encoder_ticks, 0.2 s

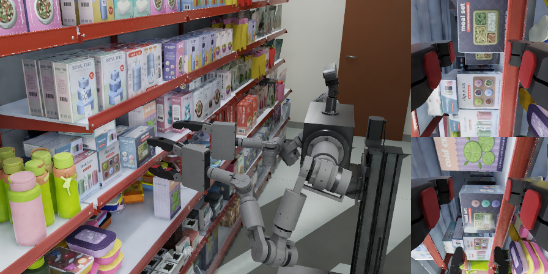R joints 143 -99 7 85 -37 -83 -8, 770 -57 83, 99 10 0, 0 1 -100, 106. L joints -104 -73 146 -121 48 51 29, 785 181 85, 95 -30 1, 2 4 -100, 106. Torso joints 547. Base. Camera 62 1697 774, 29 -89 -34, -95 -31 0
3671,926,2133,3020,1622,1106,1955,106,860,1216,3715,670,2588,2633,2383,106,547,0,0,2048

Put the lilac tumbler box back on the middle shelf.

3657,934,2123,3024,1611,1106,1966,106,881,1210,3716,676,2614,2622,2375,106,547,0,0,2048
